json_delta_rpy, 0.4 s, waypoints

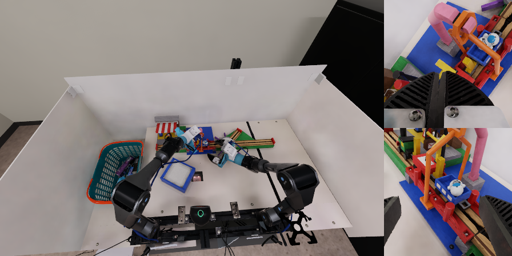R 366 -72 99, 63 70 -34, 77 -61 18, 80. L 417 57 156, 60 -36 -71, -75 -56 -35, 0. Camera -68 77 866, 62 -3 -79, -7 -100 -1

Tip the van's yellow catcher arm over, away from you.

{"right": {"position": {"x": -8.3, "y": 0.4, "z": 3.6}, "rotation": {"roll": 13.2, "pitch": 3.0, "yaw": -0.4}, "grip": 0.97}}
